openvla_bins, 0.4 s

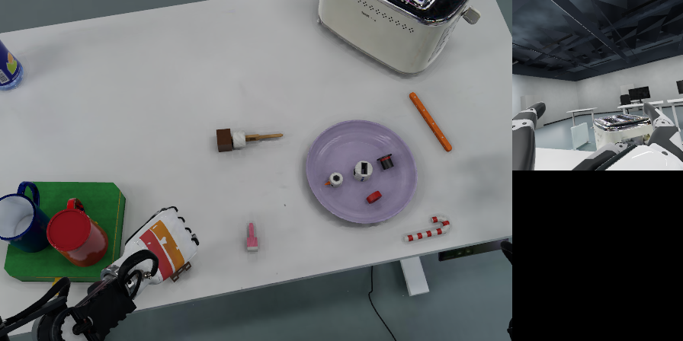R 417 -109 796, -48 -85 -22, 76 -53 37, 105, tips -6 68 200, -8 195 211, -16 119 145, -37 124 145, -55 128 144. L -143 127 882, -20 11 97, 76 -61 22, 17, tips -16 126 183, -11 171 183, 1 134 131, 21 141 129, 39 150 128. Camera 948, 0 -37 -93

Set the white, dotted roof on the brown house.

128 128 128 128 128 128 255 128 128 128 128 128 128 128 128 128 128 128 128 128 128 128 129 136 132 127 129 133 0 128 128 128 128 128 128 128 128 128 128 128 128 128 128 128
